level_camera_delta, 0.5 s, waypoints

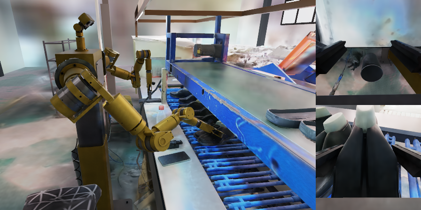R 393 589 1099, 78 50 38, 44 -1 -90, 91. L -72 533 1640, 2 100 0, 14 -1 -99, 90. Camera 644, 0 34 94, 100 0 0

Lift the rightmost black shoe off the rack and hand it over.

R468417495502500498459 L500500500500500500500
